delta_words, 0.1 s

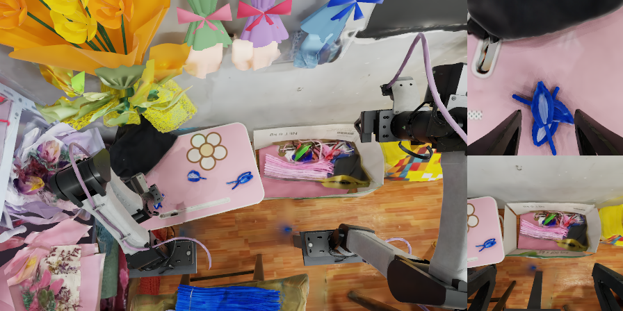R 339 537 244, -3 89 45, 100 0 8, 90. L -345 966 137, -20 90 38, 87 -1 49, 49. Camera 1029, -1 96 29, 100 1 0

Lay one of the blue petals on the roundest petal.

L left 2 down 12 near 1 tipaway 0 close 1
